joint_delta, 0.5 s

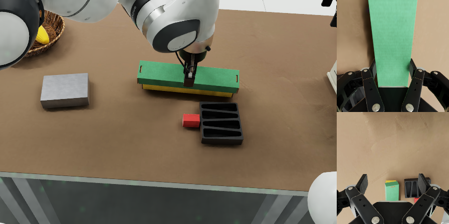R joints -7 -15 3 -117 2 100 90, 473 -405 289, -1 0 -100, -100 6 1, 87. L joints -50 23 0 -107 14 140 -143, 492 -84 58, 27 0 -96, 96 -6 27, 64. Camera -246 -17 721, 66 -1 -75, 3 -100 4

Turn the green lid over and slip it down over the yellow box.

R500499500500500500500501 L522493488494468505539460
